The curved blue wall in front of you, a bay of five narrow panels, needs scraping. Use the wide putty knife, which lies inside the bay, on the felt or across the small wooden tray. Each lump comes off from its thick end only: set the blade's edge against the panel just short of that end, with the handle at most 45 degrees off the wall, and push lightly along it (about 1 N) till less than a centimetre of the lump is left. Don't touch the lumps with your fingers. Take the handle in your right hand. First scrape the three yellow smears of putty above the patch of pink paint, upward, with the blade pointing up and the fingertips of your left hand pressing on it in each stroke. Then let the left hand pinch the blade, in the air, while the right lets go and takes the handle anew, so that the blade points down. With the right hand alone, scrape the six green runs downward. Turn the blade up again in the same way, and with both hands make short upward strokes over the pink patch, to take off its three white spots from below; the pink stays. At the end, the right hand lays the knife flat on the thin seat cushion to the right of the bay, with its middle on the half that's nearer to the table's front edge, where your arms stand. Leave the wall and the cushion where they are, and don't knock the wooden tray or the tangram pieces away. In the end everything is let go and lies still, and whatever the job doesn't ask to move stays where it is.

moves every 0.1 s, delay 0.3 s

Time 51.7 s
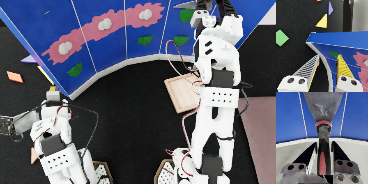C565 R535558327507490599400499507021 L455605296468562572508426567028

R501522500
R501524501
R502528502497501499490
R502529502497501499490
R502531503496501500490
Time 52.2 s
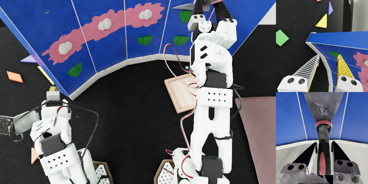C565 R535562327507483598400499507021 L455605296468562572508426567028

R503533503495501500490
R503531504495501500490
R503529504495501500490
R503528504496501500490
R503517501
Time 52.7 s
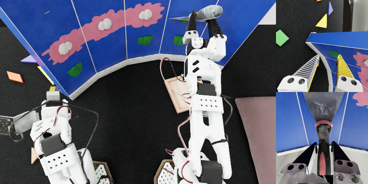C565 R535573327507482598400499507021 L455605296468562572508426567028

R502519501
R502524501
R502526501
R502530501496501500490
R502533502495501500490
